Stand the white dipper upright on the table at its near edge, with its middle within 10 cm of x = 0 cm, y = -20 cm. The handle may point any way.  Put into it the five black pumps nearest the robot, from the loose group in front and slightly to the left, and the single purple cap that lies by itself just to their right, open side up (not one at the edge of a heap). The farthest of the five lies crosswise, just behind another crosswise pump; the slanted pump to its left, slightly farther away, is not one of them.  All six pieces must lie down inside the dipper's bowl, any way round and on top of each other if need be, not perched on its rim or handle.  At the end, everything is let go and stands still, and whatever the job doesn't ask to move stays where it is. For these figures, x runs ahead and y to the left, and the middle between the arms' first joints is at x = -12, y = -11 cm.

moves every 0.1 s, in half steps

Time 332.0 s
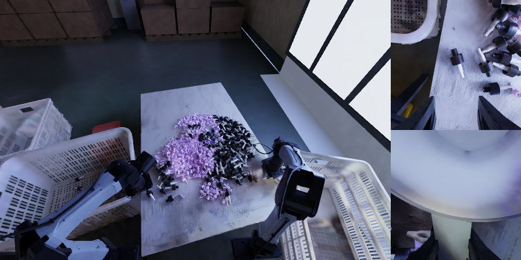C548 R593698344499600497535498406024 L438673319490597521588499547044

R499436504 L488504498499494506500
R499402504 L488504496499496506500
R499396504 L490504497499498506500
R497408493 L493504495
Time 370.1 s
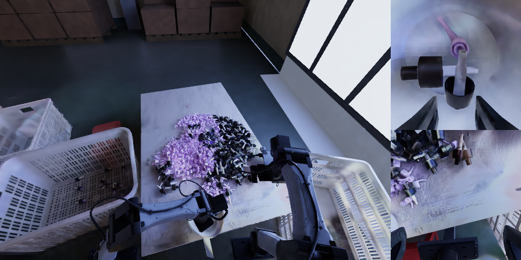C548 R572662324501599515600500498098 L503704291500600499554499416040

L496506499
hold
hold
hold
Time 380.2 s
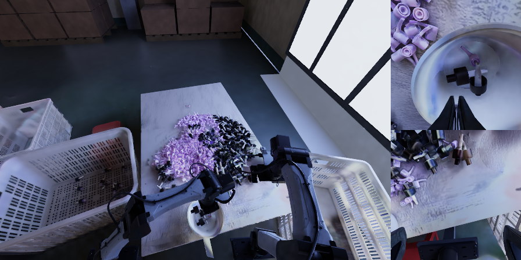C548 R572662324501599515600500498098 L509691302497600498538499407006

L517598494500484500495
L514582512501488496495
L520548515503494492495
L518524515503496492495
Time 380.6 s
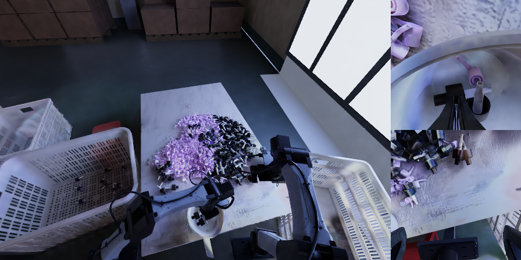C548 R572662324501599515600500498098 L510702301497600498542499409006

L512514512501496494495
L507512509
L503508508500498498514
L501502508500498500512
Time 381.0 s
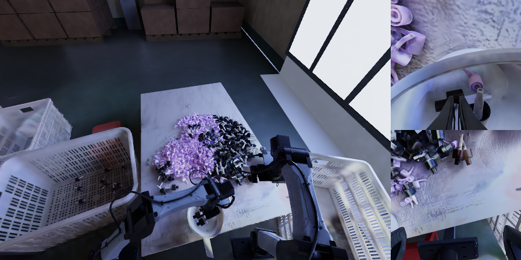C548 R572662324501599515600500498098 L511702302499600499543499410013

L499502506500498500509
L499502504
hold
hold
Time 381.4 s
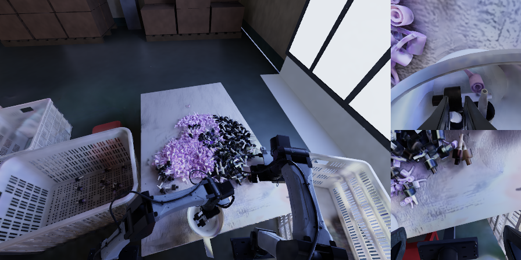C548 R572662324501599515600500498098 L511702302499600499543499410017

hold
hold
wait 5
L502482500
L502462500
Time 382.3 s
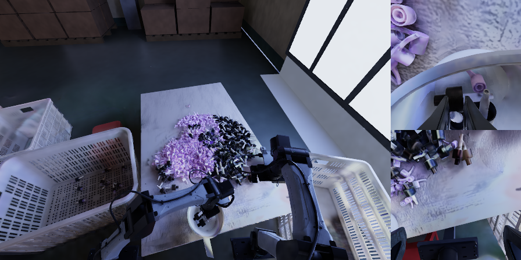C548 R572662324501599515600500498098 L511702303499600499543499410017

L493416503500504500500
L483382508500506502500
L437394530497516504509
L392422547497524508509
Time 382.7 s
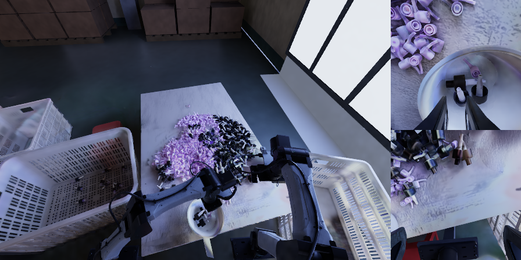C548 R572662324501599515600500498098 L511688307502600500542499409023

L352466562494532513516
L350470572497538506511
L367482572503544496512
L381496572505548491507
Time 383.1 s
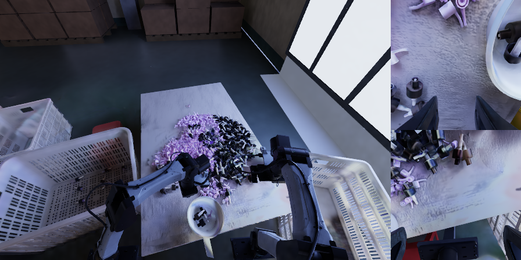C548 R572662324501599515600500498098 L485688319494600494533497406041

L397522570508548489500
L411540572508548489500
L437538558510538489500
L461526547510530489500
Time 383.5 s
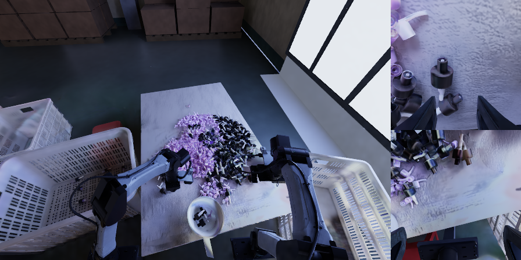C548 R572662324501599515600500498098 L467698329494600492520494402043

L490502529512524490500
L506486517512518490500
L509480507509514493500
L506478501507510495500
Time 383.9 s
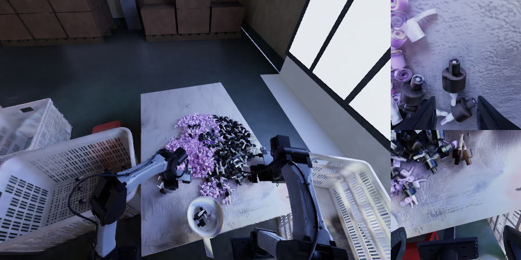C548 R572662324501599515600500498098 L466700332496600495513495401043

L504478499507508495500
L504478499507506495500
L504480499505506497500
L502484500
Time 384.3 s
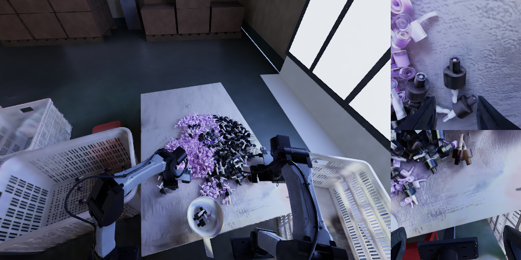C548 R572662324501599515600500498098 L467698332498600497511497401043

L502492500
hold
hold
hold
hold
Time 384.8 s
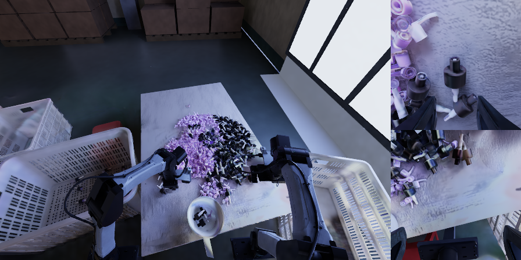C548 R572662324501599515600500498098 L467697332498600497510498401043

L504516501
L506536503500502500500
L506558503
L502580500
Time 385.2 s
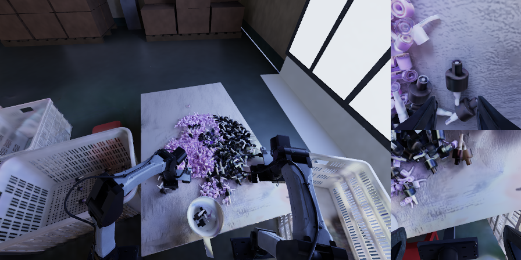C548 R572662324501599515600500498098 L467699332499600499510499401043

L502578498
L504572501
L506556503
L504544501
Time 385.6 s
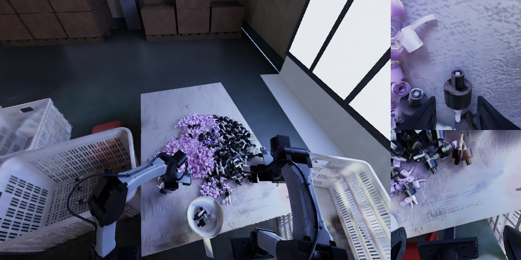C548 R572662324501599515600500498098 L467705333500600499510499400043

L501536496
L499536494
L497536492495500503500
L497530492495500503500
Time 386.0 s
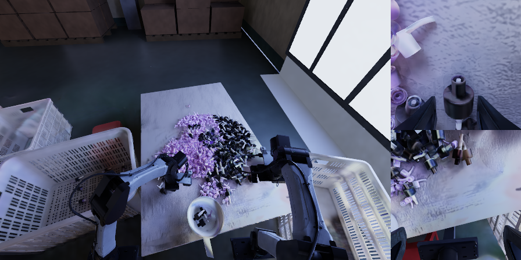C548 R572662324501599515600500498098 L467708332499600499509499400043

L499518496497500504460
L500506500500500500460
L502500502500500500473
L500500502500500500473
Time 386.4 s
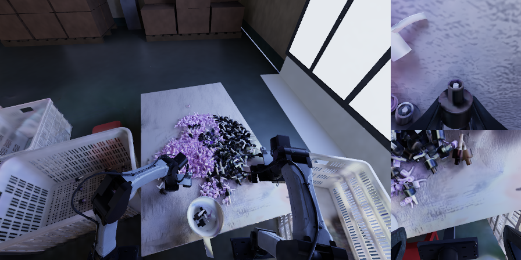C548 R572662324501599515600500498098 L467709332498600498509498400029

L500500502500500500473
L502484502
L502468502
L502436502
L502408498
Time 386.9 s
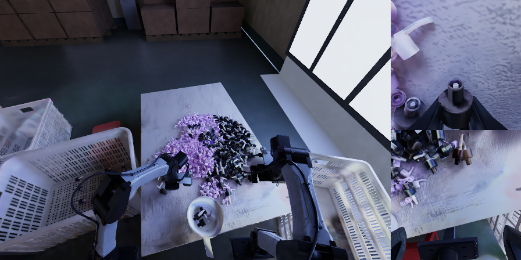C548 R572662324501599515600500498098 L468706333499600498509498400029

L508390485
L512382469
L512396461
L508412461
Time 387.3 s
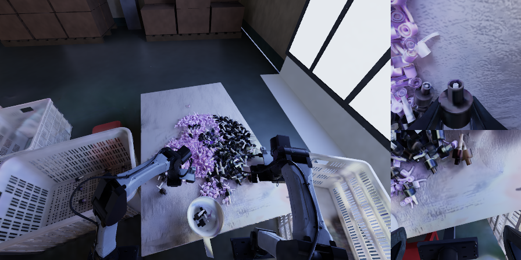C548 R572662324501599515600500498098 L472694332499600499507499400029

L496440471498494502490
L489458480498494502490
L490464486
L493466491
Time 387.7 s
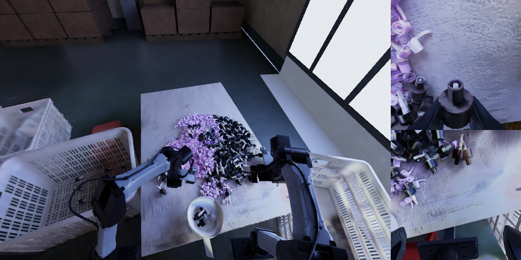C548 R572662324501599515600500498098 L472691329497600496507497400029

L495466495503496496490
L497466495505496497490
L496468497505496497490
L498476500
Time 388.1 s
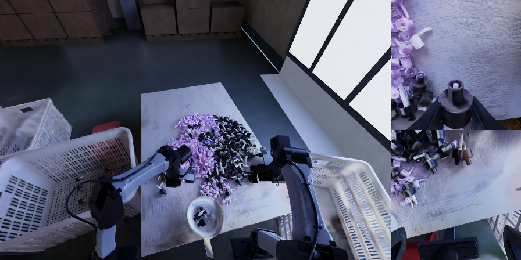C548 R572662324501599515600500498098 L472688329498600498509498400029

L498488500
hold
L498506500
L500506500
L500506500
L500506500
L500506500
L500506500
L500506500
L500506500
L500506500
L518502484498506500490
L535498467498510500490
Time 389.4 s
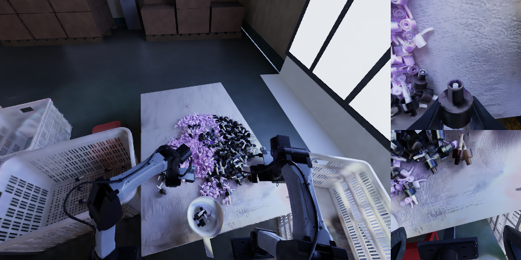C548 R572662324501599515600500498098 L473686328498600498508498400028

L572492433498532500490
L598486409498552500490
L614484395500566500490
L618488391498574502490
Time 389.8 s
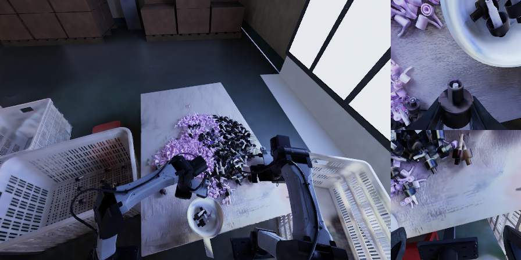C548 R572662324501599515600500498098 L486684316500600500487500401028

L612500393497576504490
L608508394497576506490
L595538402497564508490
L587566411497554508490
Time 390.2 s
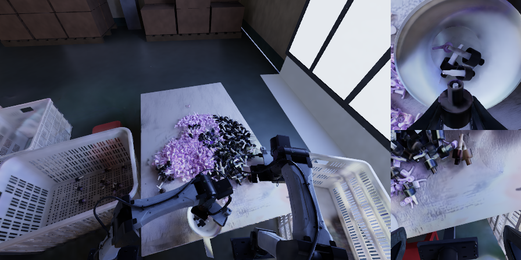C548 R572662324501599515600500498098 L508685295500600500447500415029

L552596445497534508490
L527610478497518504490
L514594500500508500490
L512576512
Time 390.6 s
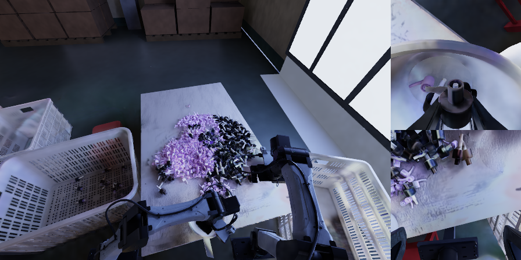C548 R572662324501599515600500498098 L511699288495600499439496421029

L518546513501502494490
L514530512
L511520510
L505520509
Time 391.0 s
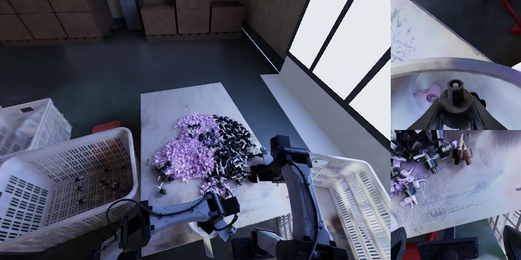C548 R572662324501599515600500498098 L513702289498600500438499421029

L501516506498502502514
L499510506498502502512
L499508506498502502511
L499506504
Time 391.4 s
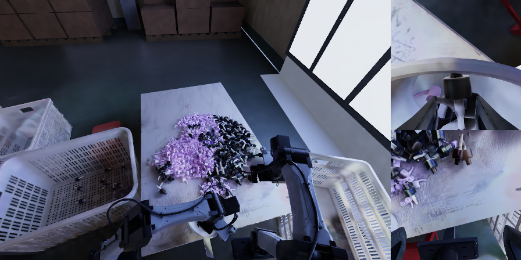C548 R572662324501599515600500498098 L513702290498600500438498421040

L500506502
L500504502
L500506502
L500504502
L500506502
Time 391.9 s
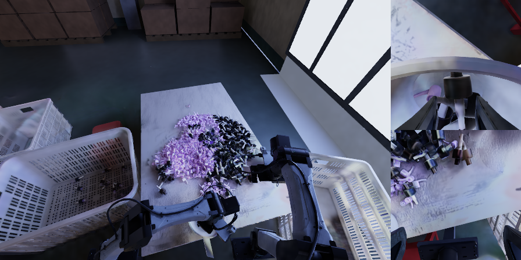C548 R572662324501599515600500498098 L513702290498600500438498422040

L500504502
hold
hold
L504496499
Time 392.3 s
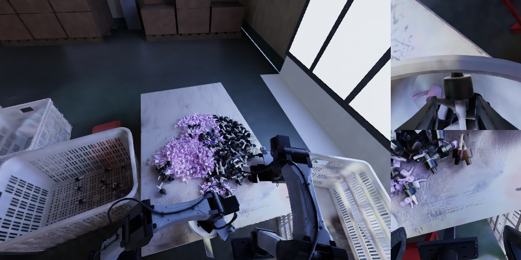C548 R572662324501599515600500498098 L513703290497600499438497422040

L502498498
hold
hold
hold
L498480498
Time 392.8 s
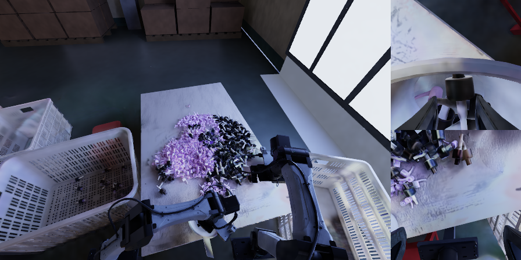C548 R572662324501599515600500498098 L513703290498600499438498422040

L498458498
L487416506
L472388512
L424404536
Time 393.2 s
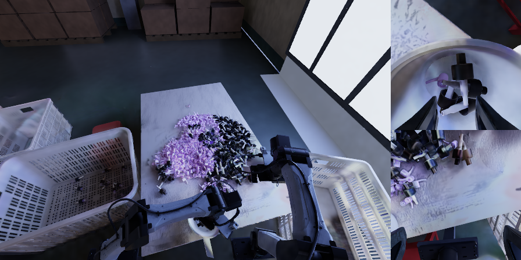C548 R572662324501599515600500498098 L513693292499600499438498422040

L383426558
L350452572
L352466578
L366486578505508495500
